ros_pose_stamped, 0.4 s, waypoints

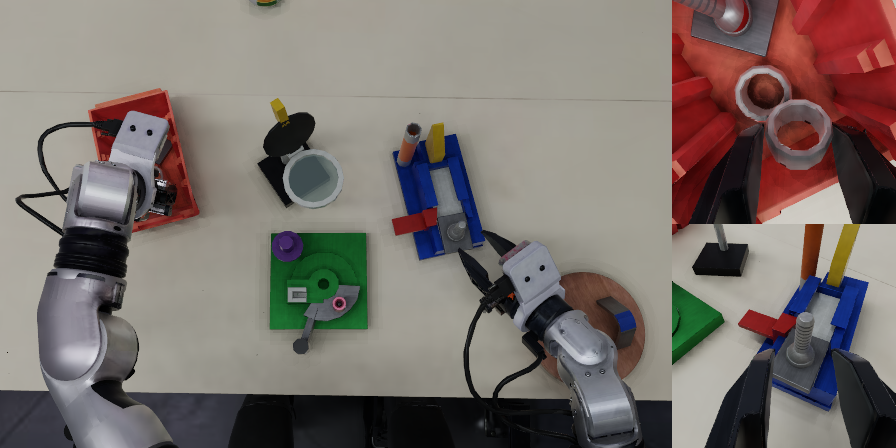R 289 -130 87, 72 55 -42, 60 -80 -1, 32. L 362 265 41, 27 -8 -96, -23 -97 1, 36. Camera 146 33 851, 21 0 -98, 2 -100 0
right_pose: {position: {x: 0.2888, y: -0.1298, z: 0.0874}, orientation: {x: -0.799, y: -0.265, z: -0.510, w: 0.178}}
right_gripper: {position: 0.0318}
left_pose: {position: {x: 0.3621, y: 0.2652, z: 0.0407}, orientation: {x: 0.983, y: -0.114, z: 0.141, w: 0.023}}
left_gripper: {position: 0.0362}

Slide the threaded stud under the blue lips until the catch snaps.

right_pose: {position: {x: 0.2990, y: -0.1238, z: 0.0794}, orientation: {x: -0.799, y: -0.261, z: -0.512, w: 0.176}}
right_gripper: {position: 0.0325}
left_pose: {position: {x: 0.3621, y: 0.2644, z: 0.0408}, orientation: {x: 0.983, y: -0.114, z: 0.141, w: 0.022}}
left_gripper: {position: 0.0486}
